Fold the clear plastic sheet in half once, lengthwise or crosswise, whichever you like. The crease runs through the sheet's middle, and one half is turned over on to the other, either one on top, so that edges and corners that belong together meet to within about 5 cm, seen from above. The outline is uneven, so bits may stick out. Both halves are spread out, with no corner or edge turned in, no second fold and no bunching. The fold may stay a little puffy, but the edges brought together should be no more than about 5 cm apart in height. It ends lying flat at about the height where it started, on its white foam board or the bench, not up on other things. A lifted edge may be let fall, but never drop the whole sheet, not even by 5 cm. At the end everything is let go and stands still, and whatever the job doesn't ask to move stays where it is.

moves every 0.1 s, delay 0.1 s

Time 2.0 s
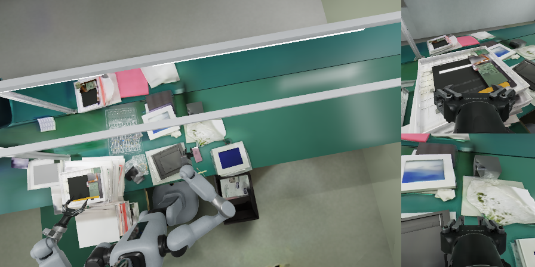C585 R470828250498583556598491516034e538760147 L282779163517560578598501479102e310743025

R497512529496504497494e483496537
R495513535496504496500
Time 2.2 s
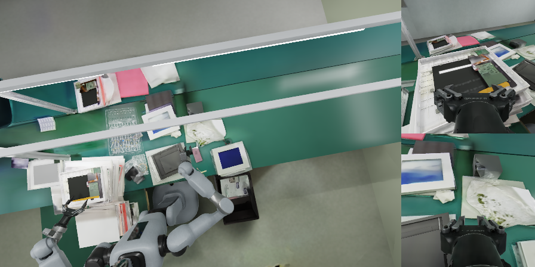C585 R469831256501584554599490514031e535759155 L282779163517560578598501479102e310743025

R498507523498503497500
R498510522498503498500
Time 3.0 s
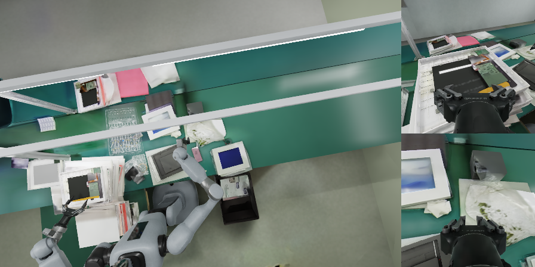C585 R465840275510588546599486507028e520758176 L282779163517560578598501479102e310743025

R501506514
R500505511
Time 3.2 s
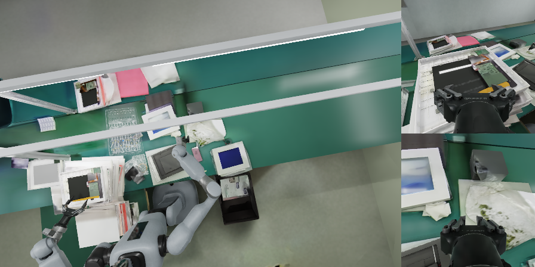C585 R465841278511589545599484506028e518756179 L282779163517560578598501479102e310743025

R500505508499501499500
R500504506e493485512
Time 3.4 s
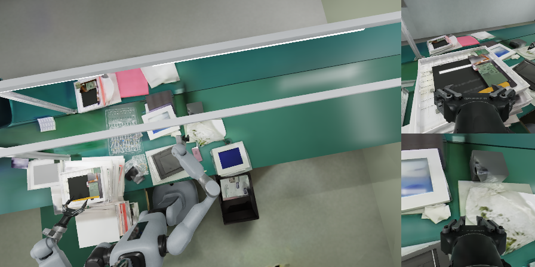C585 R464842279511589545599484506028e516756180 L282779163517560578598501479102e310743025

R499503506e494481513
R502501507500500498500
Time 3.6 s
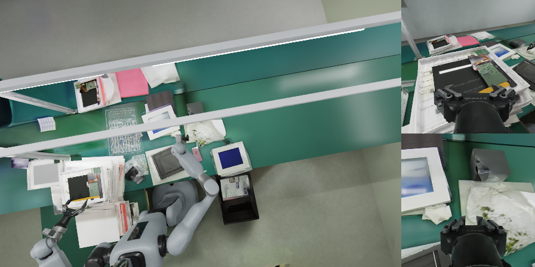C585 R464843280511589544599485505028e515754182 L282779163517560578598501479102e310743025

R501503506
R499503505499501499500
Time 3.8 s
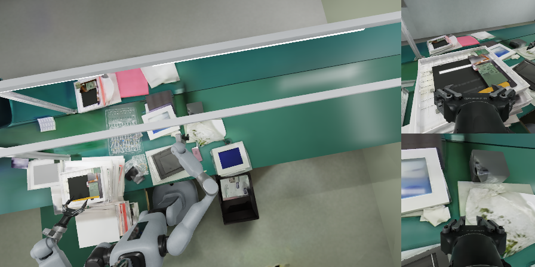C585 R464844282513589544598483505028e513751184 L282779163517560578598501479102e310743025

R501502503e495488508
Re498488506
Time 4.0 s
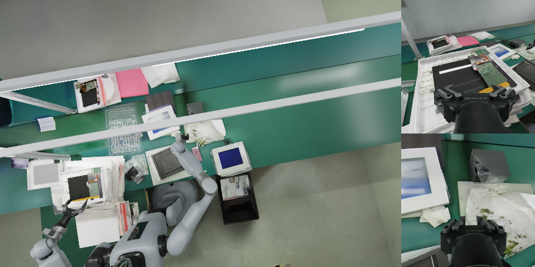C585 R464844282513589543598483505028e512751185 L282779163517560578598501479102e310743025

R503498502
hold
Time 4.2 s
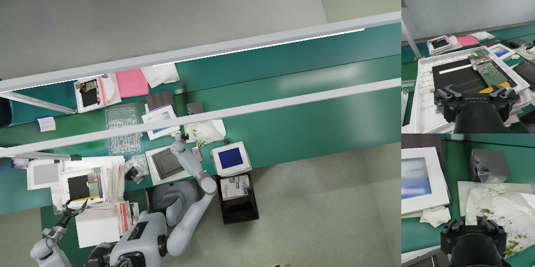C585 R464844282513589543598483505028e512749186 L282779163517560578598501479102e310743025

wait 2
R500514505
R500527510
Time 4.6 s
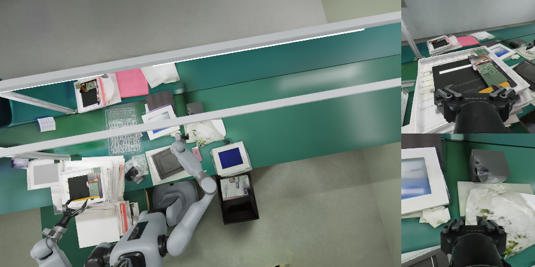C585 R464844283514589543598483505028e512748186 L282779163517560578598501479102e310743025

R501536509
R502536509e480507510
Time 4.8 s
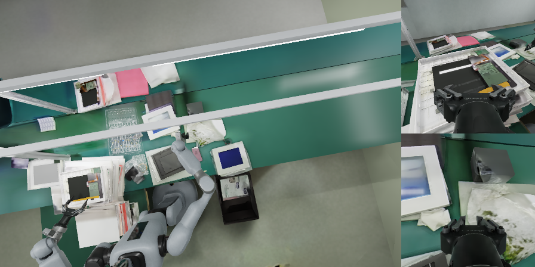C585 R463849285513589544598483505028e509750188 L282779163517560578598501479102e310743025

R502527508e483501509
R504518507
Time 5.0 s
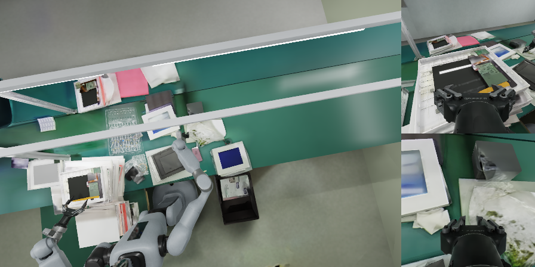C585 R463856287513589543599484505028e505752189 L282779163517560578598501479102e310743025

R504512507
R503512505
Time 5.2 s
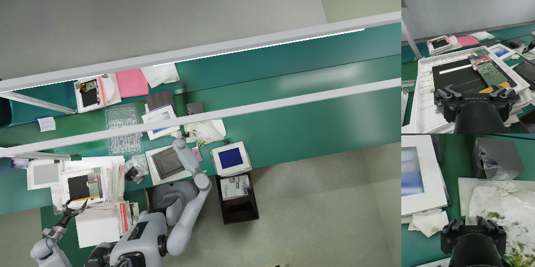C585 R464860288513589543598483505028e502752191 L282779163517560578598501479102e310743025

R502509502499501500472
R502505500499501500472e496496503
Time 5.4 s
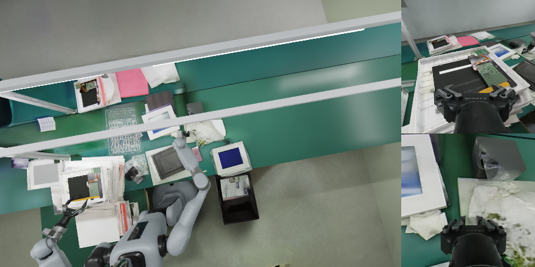C585 R464861290513589543598483505028e501753191 L282779163517560578598501479102e310743025

R499504497499500500483e499496502
R499503497500499500492
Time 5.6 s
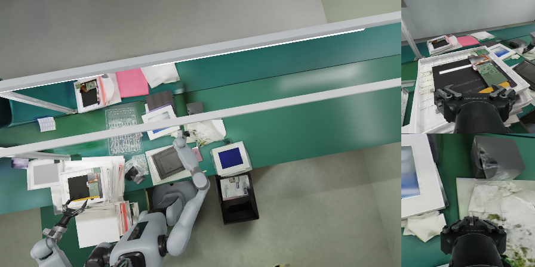C585 R465862290514589543598483503009e500753192 L282779163517560578598501479102e310743025

R499502498500500500492
R499502497499500500492
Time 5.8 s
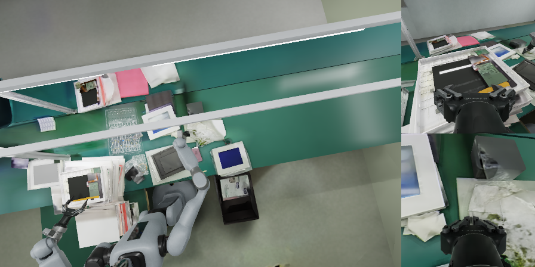C585 R465862290514589543598483504009e500752192 L282779163517560578598501479102e310743025

R504484498500500501492
R508465499
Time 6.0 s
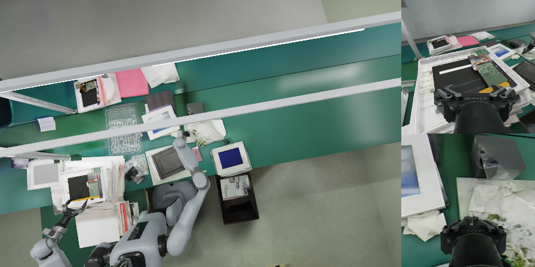C585 R465862290514589543598483504009e501752192 L282779163517560578598501479102e310743025

R513452503501500502492
R511450505502500504492
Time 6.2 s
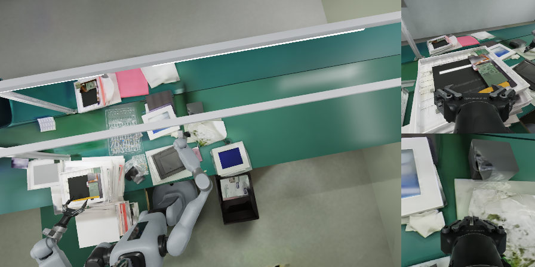C585 R467855289513590542599484504009e505748190 L282779163517560578598501479102e310743025

R517450504502500504492
R522449504502500504492e527467488
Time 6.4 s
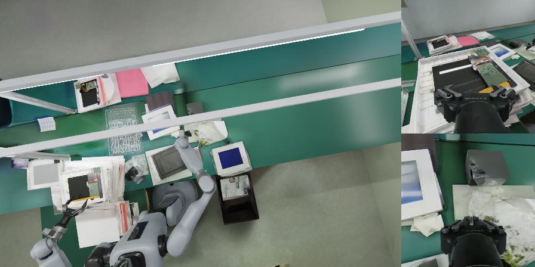C585 R469848289511590543599486504009e509745189 L282779163517560578598501479102e310743025

R524448505502500505492e526465487
R526448504502500504492
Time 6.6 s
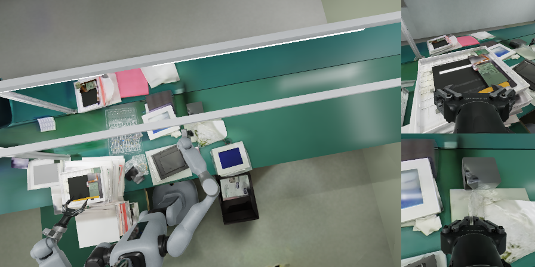C585 R473838289508590543599489504009e515739187 L282779163517560578598501479102e310743025

R516469503
R504488503
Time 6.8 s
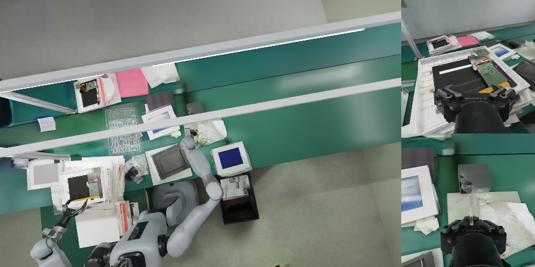C585 R479827290506590544600492504009e520733184 L282779163517560578598501479102e310743025

R497499500
R498499500
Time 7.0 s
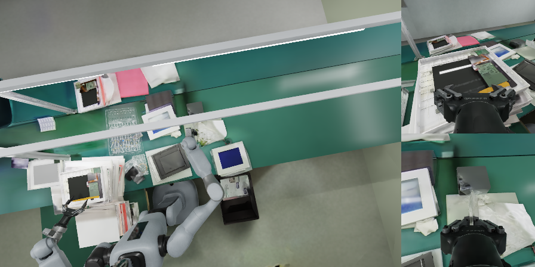C585 R480826290505590544600492503009e521732183 L282779163517560578598501479102e310743025

R498498501
R500499501
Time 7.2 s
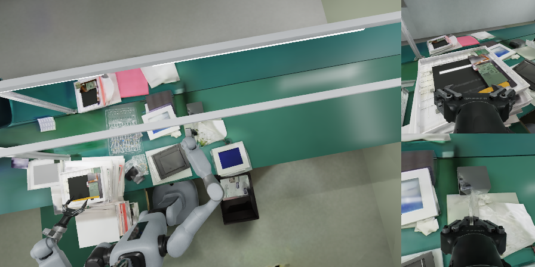C585 R479826290505590544600492504009e521732183 L282779163517560578598501479102e310743025

hold
hold
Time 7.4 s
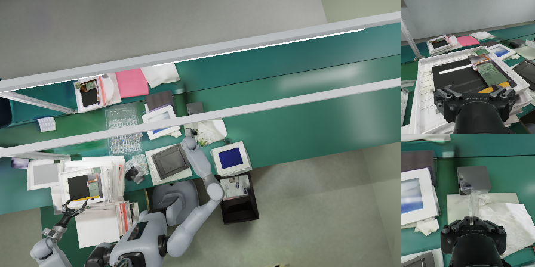C585 R479826290505590544600493504009e521732183 L282779163517560578598501479102e310743025

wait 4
R514483501501499502492
R528467501501499505492
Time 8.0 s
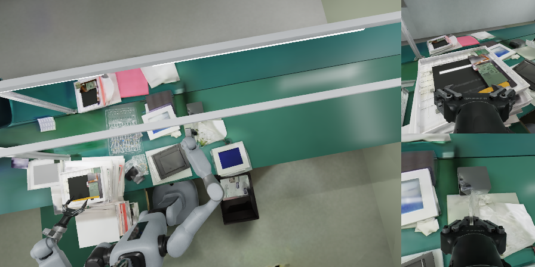C585 R479825290504589544600494505009e522730182 L282779163517560578598501479102e310743025

R543461504502501504492
R546466503502501503492
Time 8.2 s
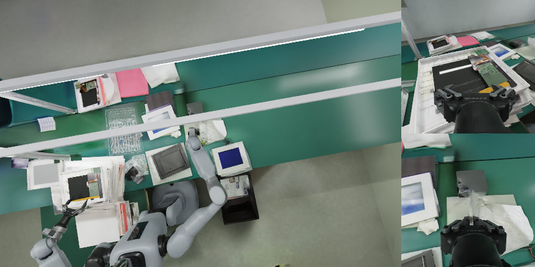C585 R483819290500589545600497505009e524726180 L282779163517560578598501479102e310743025

R544478501
R543485502502501501492
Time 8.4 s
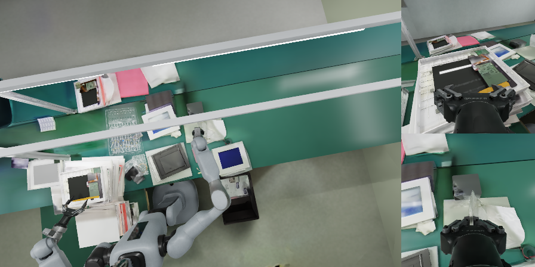C585 R493811291497588546600500505009e527717176 L282779163517560578598501479102e310743025

R538490502
R539496501501502500492e505490492
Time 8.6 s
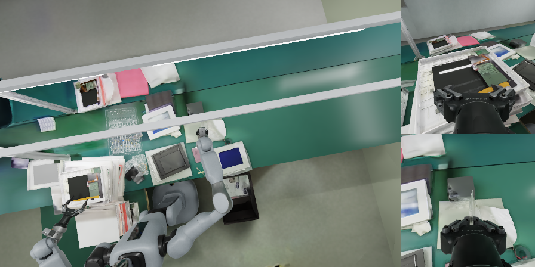C585 R501809292496588548600501506009e529713174 L282779163517560578598501479102e310743025

R539499502502501498492
R538503501
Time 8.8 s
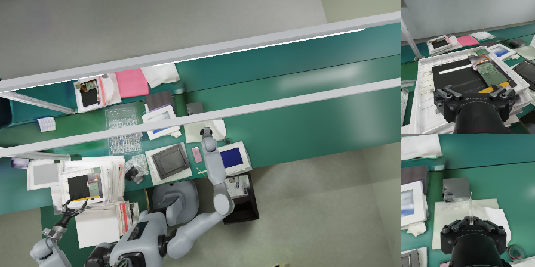C585 R508808292497587549600501505009e530712173 L282779163517560578598501479102e310743025

R537507501501501498492
R538510502502501496492
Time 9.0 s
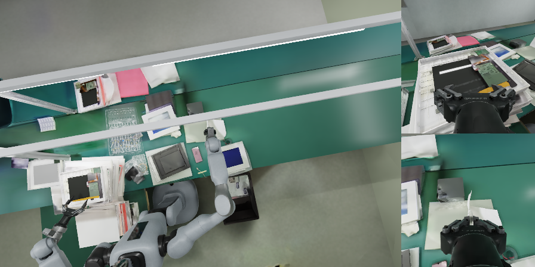C585 R515808293498587550600499505009e531712171 L282779163517560578598501479102e310743025

R536513500501501496492e498497501
R534518499501501496492e496497505
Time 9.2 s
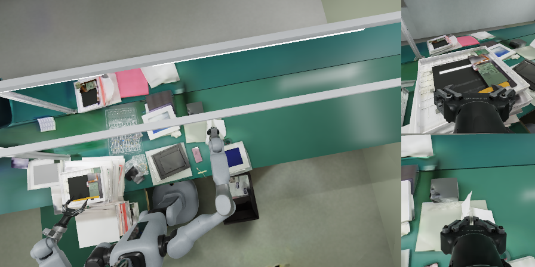C585 R522810293500586551600497505009e531712171 L282779163517560578598501479102e310743025

R533519501501501495492
R529520501501500495492
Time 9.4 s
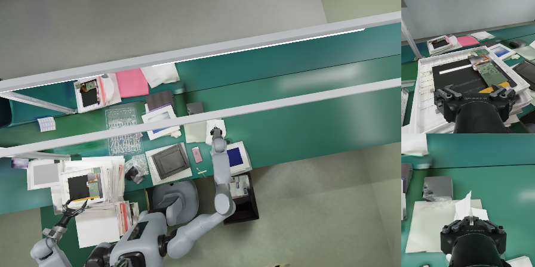C585 R527813293502585552600495505009e531712172 L282779163517560578598501479102e310743025

R527524501501500495492
R527528500501501495492
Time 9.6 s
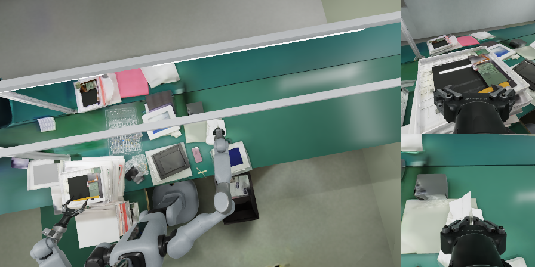C585 R533816294505585553600491505009e530713173 L282779163517560578598501479102e310743025

R526529499500500495492
R522531498500500495492
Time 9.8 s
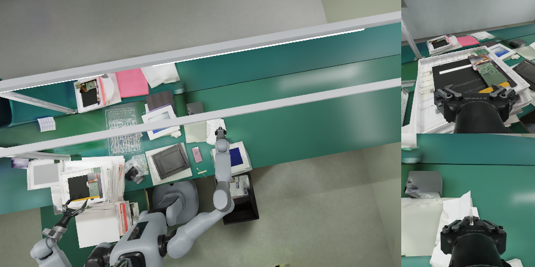C585 R539822295508583555599487504009e529716174 L282779163517560578598501479102e310743025

R519537496499500496492
R514537493498500497492
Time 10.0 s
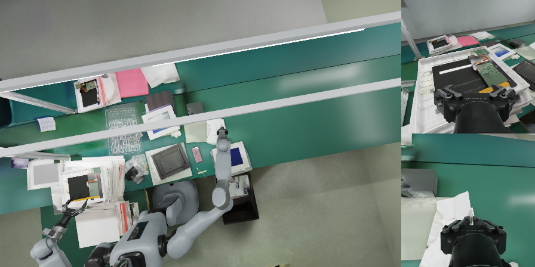C585 R544827296511582556599484504009e528719176 L282779163517560578598501479102e310743025

R511536495498500497492
R510536499500500497492
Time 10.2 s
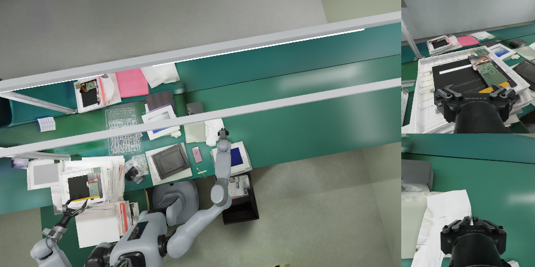C585 R547834294512583555598482504009e526723178 L282779163517560578598501479102e310743025

R508529499
R505530496
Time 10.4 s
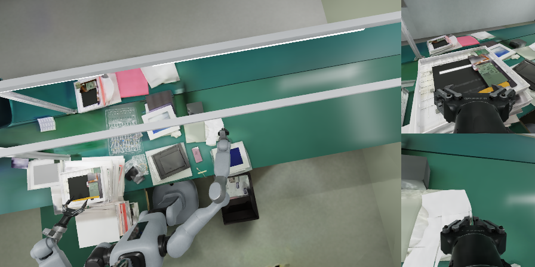C585 R548840295514582556598481504009e524727180 L282779163517560578598501479102e310743025

R502530498
R501531498
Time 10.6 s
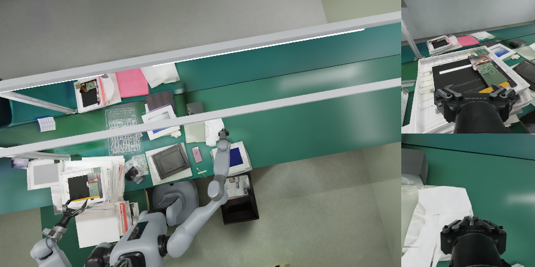C585 R549846295514582556598481504009e523731182 L282779163517560578598501479102e310743025

R501531498
R501521497499500499520
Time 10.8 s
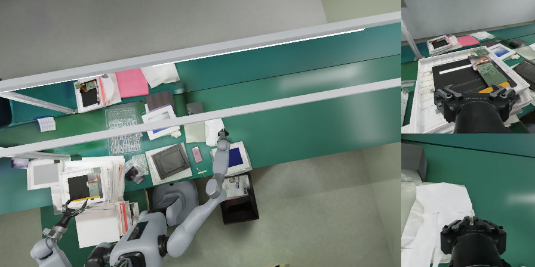C585 R549850295514582556598481504009e521734183 L282779163517560578598501479102e310743025

R499512496498500499520
R497505497499500500516
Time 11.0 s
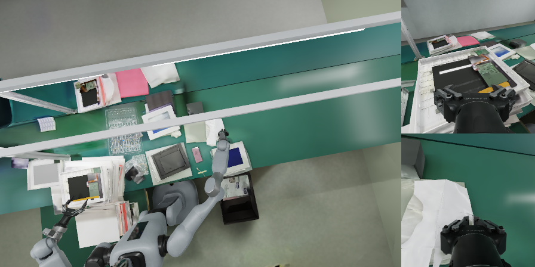C585 R550854295515582556598480504011e519738184 L282779163517560578598501479102e310743025

R499501500500500500505e502502497
hold
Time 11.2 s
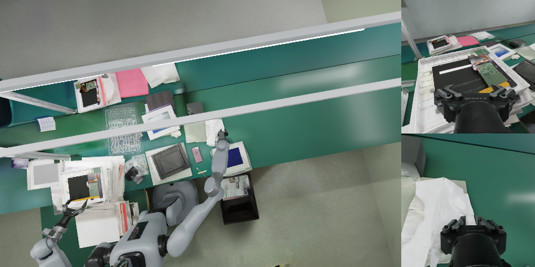C585 R549855294514582555598480505027e519738184 L282779163517560578598501479102e310743025

hold
R502500499
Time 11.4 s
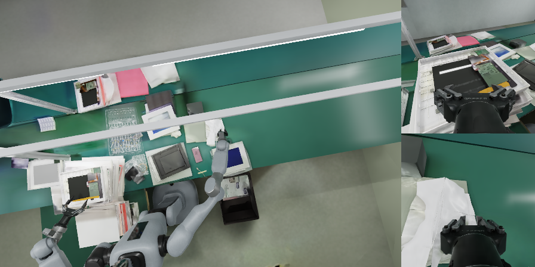C585 R549855294514582555598480505027e519739184 L282779163517560578598501479102e310743025

R498481491498501500500
R492463483496501501500
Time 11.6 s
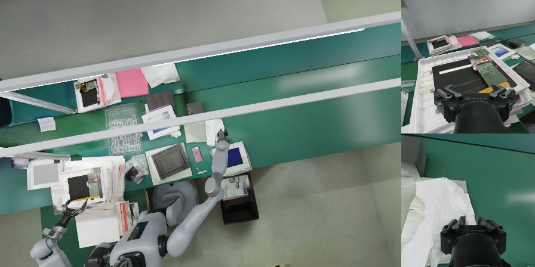C585 R549854293515583554598480504027e520737183 L282779163517560578598501479102e310743025

R475460486496500504500
R461469487494499506500
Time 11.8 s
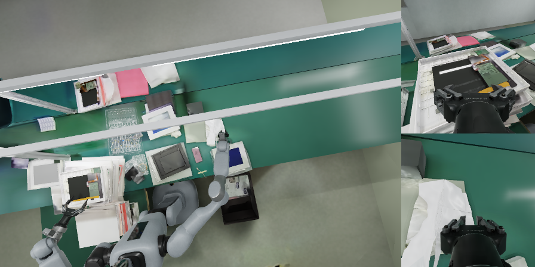C585 R548846290515584551598480503027e525729180 L282779163517560578598501479102e310743025

R455483493493499507500
R458491499494500506500
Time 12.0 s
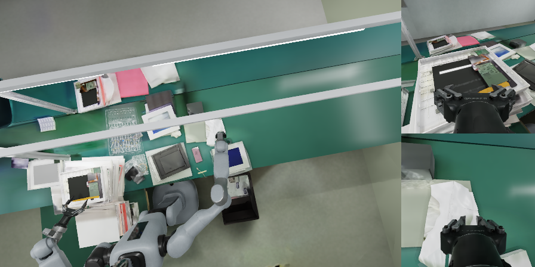C585 R541841287512588547599485504027e527724178 L282779163517560578598501479102e310743025

R462497500495500505500
R461502502496499505500
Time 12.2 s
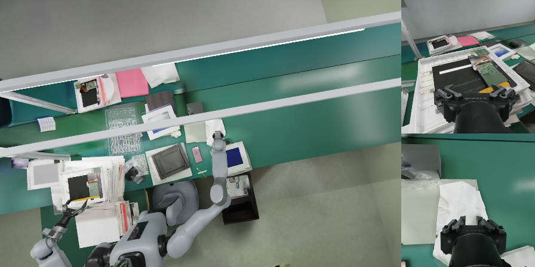C585 R533841286508590542599489503027e526723179 L282779163517560578598501479102e310743025

R463508501496499505500
R471509501497499503500
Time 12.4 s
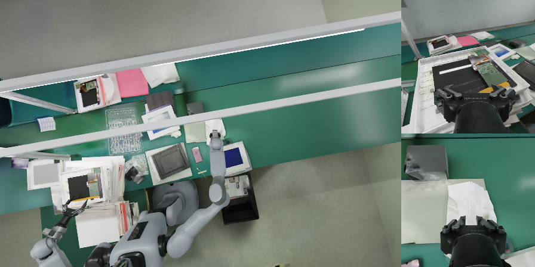C585 R526841286505592540600493504027e524723180 L282779163517560578598501479102e310743025

R483518501
R488529501
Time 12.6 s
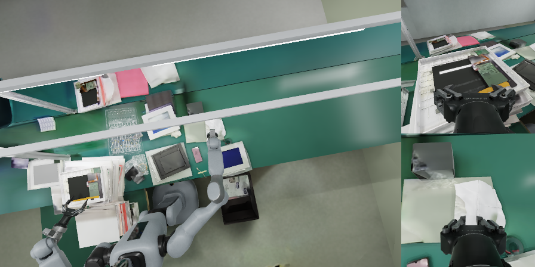C585 R522843286503592538600495504027e523723182 L282779163517560578598501479102e310743025

R492522499
R493516498
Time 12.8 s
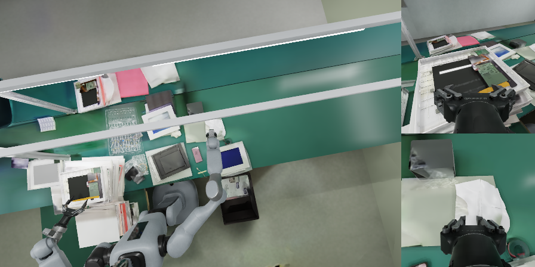C585 R520848287504592539600494504028e520727184 L282779163517560578598501479102e310743025

R492517498e489505509
R491520498e487507510
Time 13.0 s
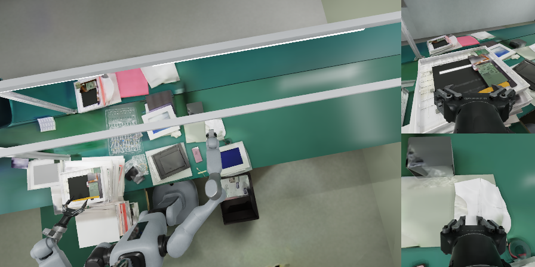C585 R521851287504592539600494503028e519728185 L282779163517560578598501479102e310743025

R490521497
R489500491
